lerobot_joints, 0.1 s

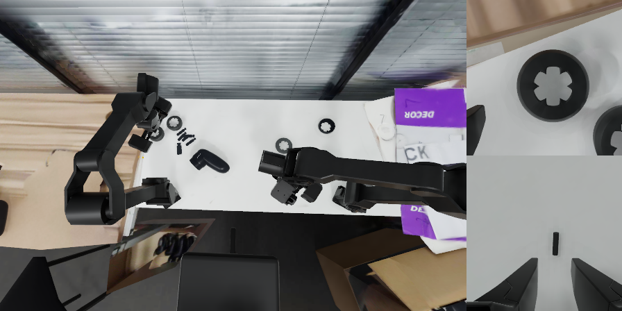R joints 14 81 49 -58 0 -70, 59 -98 50, 0 0 -100, 58 81 0, 20. L joints 55 78 48 -53 -18 -66, 234 365 64, 11 31 -94, 93 -37 -1, 85. Camera -26 53 723, 24 4 -97, 1 -100 -3
{"right_j1.pos": 13.9, "right_j2.pos": 81.5, "right_j3.pos": 49.4, "right_j4.pos": -58.1, "right_j5.pos": 0.0, "right_j6.pos": -69.6, "right_grip.pos": 23, "left_j1.pos": 54.6, "left_j2.pos": 78.2, "left_j3.pos": 47.6, "left_j4.pos": -52.6, "left_j5.pos": -18.0, "left_j6.pos": -66.3, "left_grip.pos": 99}

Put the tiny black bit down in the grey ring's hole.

{"right_j1.pos": 12.9, "right_j2.pos": 84.7, "right_j3.pos": 46.5, "right_j4.pos": -52.3, "right_j5.pos": -0.1, "right_j6.pos": -70.7, "right_grip.pos": 25, "left_j1.pos": 54.6, "left_j2.pos": 78.2, "left_j3.pos": 47.6, "left_j4.pos": -52.6, "left_j5.pos": -18.0, "left_j6.pos": -66.3, "left_grip.pos": 100}
